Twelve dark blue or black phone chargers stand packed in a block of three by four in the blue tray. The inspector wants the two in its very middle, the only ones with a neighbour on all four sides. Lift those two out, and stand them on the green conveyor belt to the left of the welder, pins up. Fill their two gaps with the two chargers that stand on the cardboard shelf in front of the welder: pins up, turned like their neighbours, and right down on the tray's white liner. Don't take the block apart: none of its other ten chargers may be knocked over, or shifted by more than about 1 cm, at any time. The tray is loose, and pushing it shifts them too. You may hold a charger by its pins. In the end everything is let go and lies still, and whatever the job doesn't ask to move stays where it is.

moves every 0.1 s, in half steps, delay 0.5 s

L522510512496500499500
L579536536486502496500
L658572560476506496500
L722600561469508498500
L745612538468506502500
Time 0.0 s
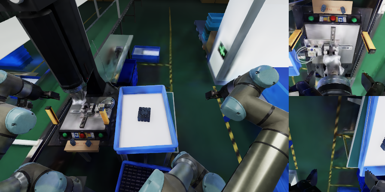C548 R593642370499588548400498501088 L371641372500588548400499502087

L722602509474504505500
L651572494484502506500
L570532494493502504500
L517506498
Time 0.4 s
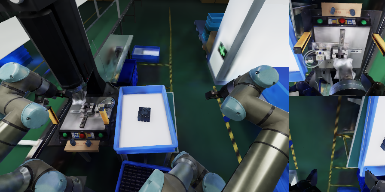C548 R593642370499588548400498501088 L395652380503593537400501505087

hold
hold
hold
L511502505
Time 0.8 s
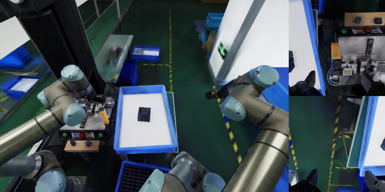C548 R593642370499588548400498501088 L425667381501597525400499507087

L536508520496500499500
L576516542492502500500
L614530560488502499500
L646548573487504501500
L669572580485502500500
L682596579484504500500
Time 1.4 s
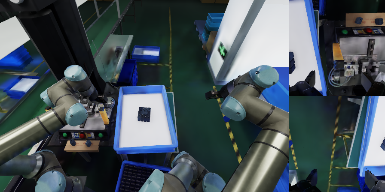C548 R593642370499588548400498501088 L427667381501597524400499507087

L683616573482502499500
L673630564483504502500
L656634551485502502500
L631628538487502503500
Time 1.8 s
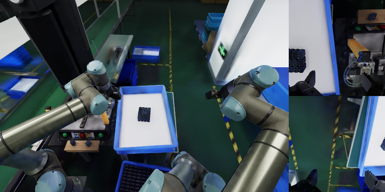C548 R593642370499588548400498501088 L452675394501599516400499509087

L599606525489500501500
L562570515492502500500
L528532505
L508508502
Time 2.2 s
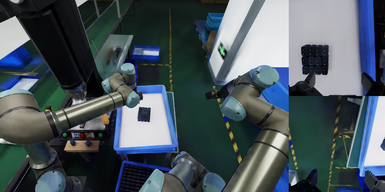C548 R593642370499588548400498501088 L484698407501600505401500511087

hold
hold
hold
L504506499500498500460
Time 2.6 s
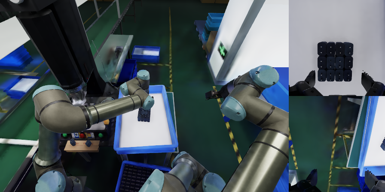C548 R593642370499588548400498501088 L497712410500600500401500511087

L507512496500498500460
L510518494498500499460
L510520492498500501460
L508522494498500501460
L510518494498500501466
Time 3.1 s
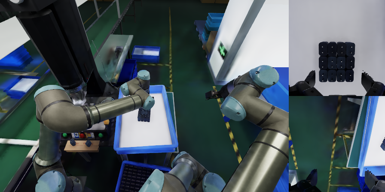C548 R593642370499588548400498501088 L497712410501600500401501511086

L507518496498500499481
L506520493498500499495
L505518495
L504520495498500501500
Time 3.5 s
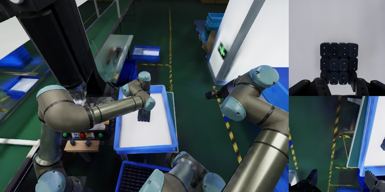C548 R593642370499588548400498501088 L499715409500600499401501511037

L504520495
L501520496496500501500
L501522496
L499526498
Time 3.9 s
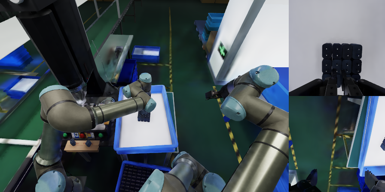C548 R593642370499588548400498501088 L500718409501600498401501511010

L499522498
L499520498
L499516498
L499514498
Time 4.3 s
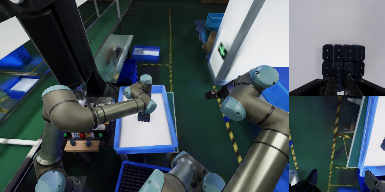C548 R593642370499588548400498501088 L501722408500600496401501511010

L499510498
L499508498
L499506498
L499504498
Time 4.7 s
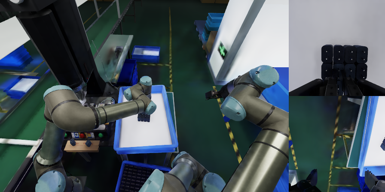C548 R593642370499588548400498501088 L501725408500600496401501511010

L499504498
hold
L501502498500500500489
L501502498500500500489
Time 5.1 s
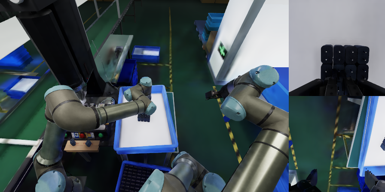C548 R593642370499588548400498501088 L501726408500600496401501511010

L501502498500500500490
hold
L500488500
L500476500
L500466500
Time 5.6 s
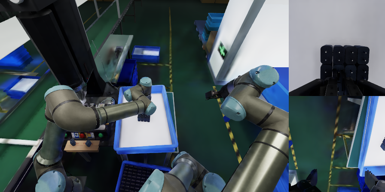C548 R593642370499588548400498501088 L501727408500600496401501511004

L501462502
L501462502
L501464502
L501464502
L501464504
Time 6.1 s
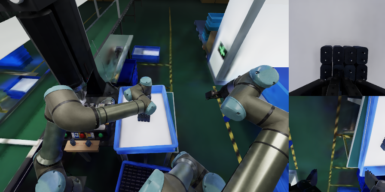C548 R593642370499588548400498501088 L500724408500600496401500511004

L501462504
L501462504
L501460504
L501466504
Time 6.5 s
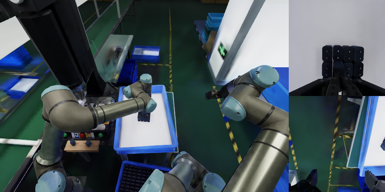C548 R593642370499588548400498501088 L500719408500600496401500511004

L501478502
L499490502
L499494502
L499494502
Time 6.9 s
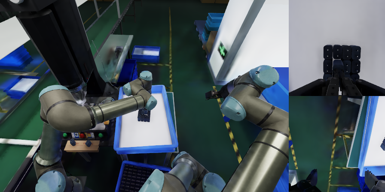C548 R593642370499588548400498501088 L501714408500600496401500511004

L499494502
L499496502
L500496500
hold
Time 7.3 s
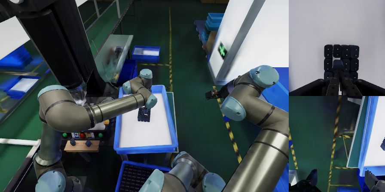C548 R593642370499588548400498501088 L501711408500600496401501511004

hold
L496496499
L484484498500506500496
L464464494500512500496
L442446490500518500496
L425430486501524498496
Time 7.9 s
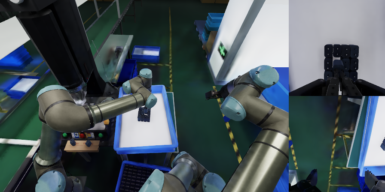C548 R593642370499588548400498501088 L501710409500600496401501511004

L408418481501530498496
L391410472502534499496
L379404465502538501496
L367404455502542501496
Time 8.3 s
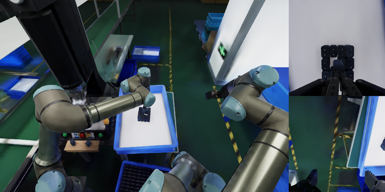C548 R593642370499588548400498501088 L495704408500600496401501517004

L359404447501544498496
L352410436501546498496
L350416428502546499496
L350424418502548501496
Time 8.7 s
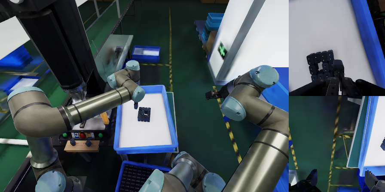C548 R593642370499588548400498501088 L477688403501600497407502537004

L352434412502548501496
L357446409500546500496
L364458407502544499496
L373468405502542499496
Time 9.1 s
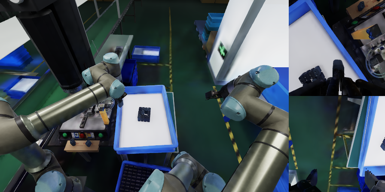C548 R593642370499588548400498501088 L450671392501600498422502562004

L384476408502542501496
L397486414499538502496
L412492422500534500496
L425498432500528500496
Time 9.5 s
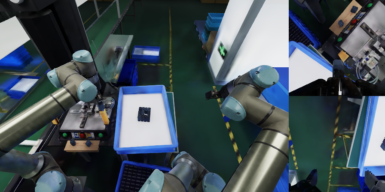C548 R593642370499588548400498501088 L423660376500600499443501582004

L443500445500522500496
L460504458500516500496
L476504475500510500496
L489504489
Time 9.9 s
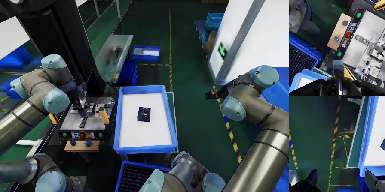C548 R593642370499588548400498501088 L404656360500600499466501594004

L497502497
hold
hold
hold
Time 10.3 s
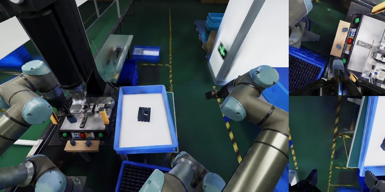C548 R593642370499588548400498501088 L395656351501600500477500597004

hold
L497502503
L489508511500494500496
L474518526500488500496
L456530538500480500496
L439538548500476500496
L419548553500470500496
L398556555500466500496
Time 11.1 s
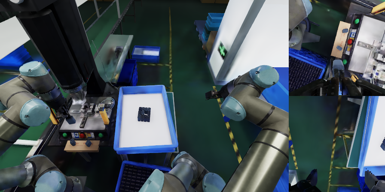C548 R593642370499588548400498501088 L394657351500600500477500597004

L374566551500462500496
L352574540500460500496
L333582525500456500496
L318588506500454500496
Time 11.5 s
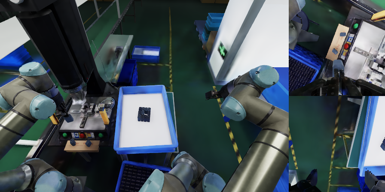C548 R593642370499588548400498501088 L384663359500600500463500593004

L306592482500452500496
L299596455500452500496
L300600428500450500496
L307600401500450500496
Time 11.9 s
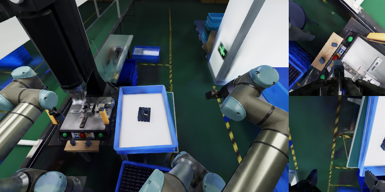C548 R593642370499588548400498501088 L358677367501600500440500580004

L320600378500452500496
L337596360500454500496
L359592349500458500496
L381586343500460500496
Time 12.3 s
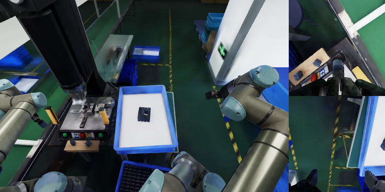C548 R593642370499588548400498501088 L322694361501600500419500558004

L406578344500464500496
L428570354500466500496
L447558369500472500496
L463548392500476500496
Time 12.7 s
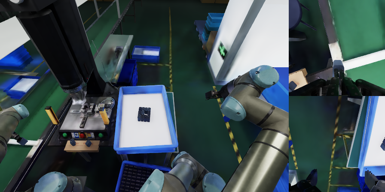C548 R593642370499588548400498501088 L291712336500600500405500531004

L477534419500484500496
L488522451500490500496
L494510478
L497504495
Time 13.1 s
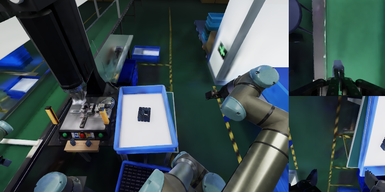C548 R593642370499588548400498501088 L276725309500600500400500510004

hold
hold
hold
L499510502
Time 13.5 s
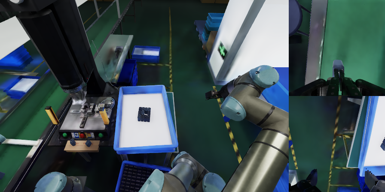C548 R593642370499588548400498501088 L273730298501600500400501502004

L499522502
L501526502
L502522501
L502518501
L500516500
L500512500
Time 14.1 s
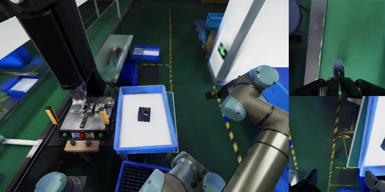C548 R593642370499588548400498501088 L273732298500600500400500502004

L502508499
L502506499
L502504499
hold
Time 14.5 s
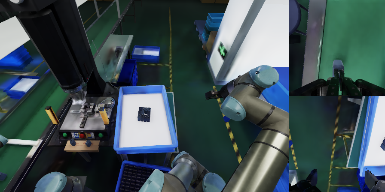C548 R593642370499588548400498501088 L273735298500600500400500502004

hold
hold
L500502500500500500526
L500500500500500500526
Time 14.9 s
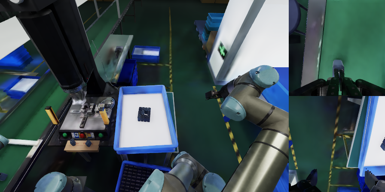C548 R593642370499588548400498501088 L273736298500600500400500502004

L500500500500500500526
L500500500500500500514
L500488500
L500476500
L500466500
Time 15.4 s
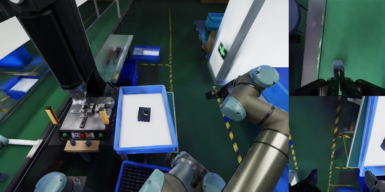C548 R593642370499588548400498501088 L273736298500600500400500502016

L498464501
L498464501
L498464501
L498474501
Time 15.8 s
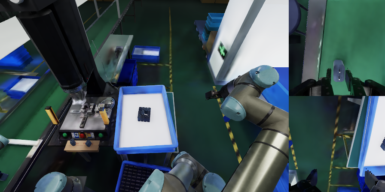C548 R593642370499588548400498501088 L273735298501600500400501502030

L498486501
L498496501
L498496501
L498496501
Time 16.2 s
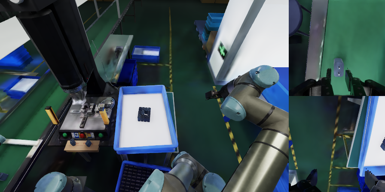C548 R593642370499588548400498501088 L273729298501600500400501502030

hold
hold
L502500507
L510502525
L525504552500502500500
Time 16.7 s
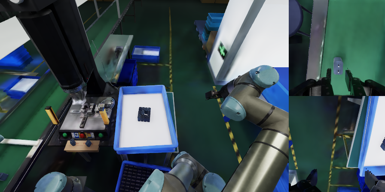C548 R593642370499588548400498501088 L273727298500600500400500502030

L542506580500506500500
L559506603500508500500
L575508620500508500500
L593510629500508500500
L613512633500510500500
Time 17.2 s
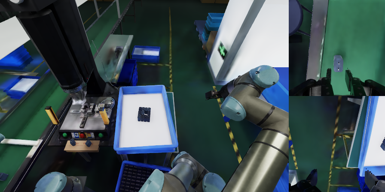C548 R593642370499588548400498501088 L275727302500600500400500502030

L632512632500510500500
L648514626498512499500
L660514612498512499500
L671516597500512500500
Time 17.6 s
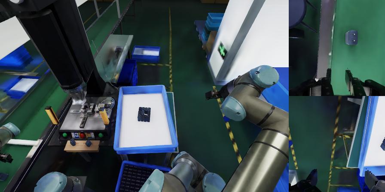C548 R593642370499588548400498501088 L285728320500600500400500507030

L677516580500512500500
L678518561500512500500
L675518542500512500500
L668518523500512500500
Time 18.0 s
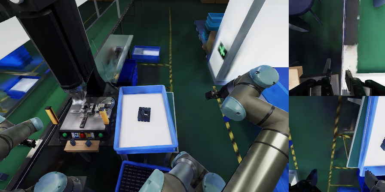C548 R593642370499588548400498501088 L309730344500600500401500513030

L658518508500512500500
L644518496500510500500
L628516485500510500500
L609514480500508500500
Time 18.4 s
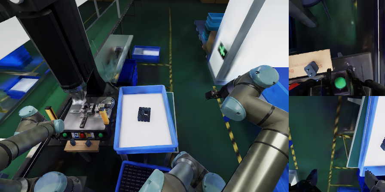C548 R593642370499588548400498501088 L342733358500600500402500521030

L591514477500508500500
L570512478
L551510481500504500500
L528506487
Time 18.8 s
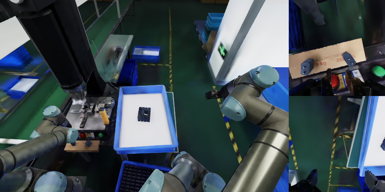C548 R593642370499588548400498501088 L373736359500600500404500529030

L512504493
L503502497
hold
hold
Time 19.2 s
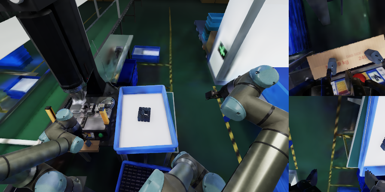C548 R593642370499588548400498501088 L387738356500600500405500532030

hold
L499512504498502499484
L499520512500502500484
L501522513500502500485
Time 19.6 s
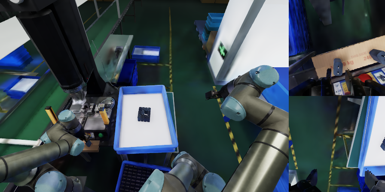C548 R593642370499588548400498501088 L389739355500600500406500533030

L502522509
L500528500
L499532498
L498530499
L498526499
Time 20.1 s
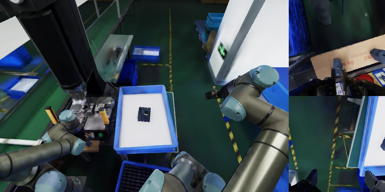C548 R593642370499588548400498501088 L389741357500600501406500534014

L498522499
L499514498
L501510498
L501508498
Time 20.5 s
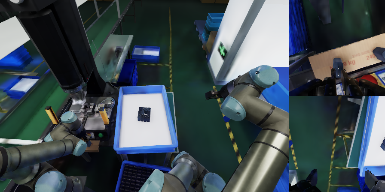C548 R593642370499588548400498501088 L389746357500600501406500534014

L500506500
L498504499
hold
hold
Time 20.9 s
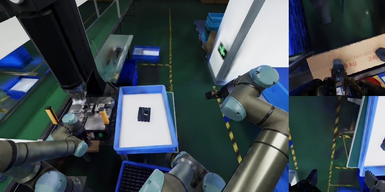C548 R593642370499588548400498501088 L389749357500600501406500534014

L500502500
L500502500498500499486
L500502500498500499486
L500500500500500500487
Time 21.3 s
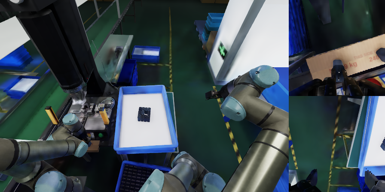C548 R593642370499588548400498501088 L389750357500600501406500534014

hold
L500488500
L501476498
L502466501
L501468496
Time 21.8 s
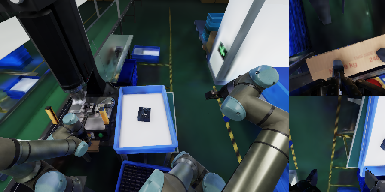C548 R593642370499588548400498501088 L389750357500600500406501534004

L502468492
L501470488
L501468488
L500476492
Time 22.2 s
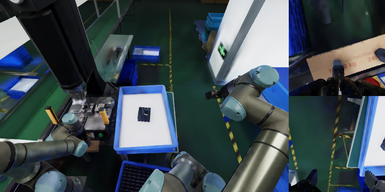C548 R593642370499588548400498501088 L389747357500600500406500534004

L502474492
L502474492
L502470492
L501482498
